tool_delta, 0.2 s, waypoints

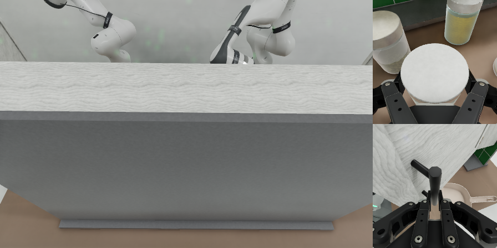R -660 523 685, 71 65 -26, -34 0 -94, 16. L 119 782 567, -31 54 -78, -92 2 38, 77. Camera 879, 1 80 60, 100 -1 0

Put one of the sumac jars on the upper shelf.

R504503502500501500485 L588507483503503496459
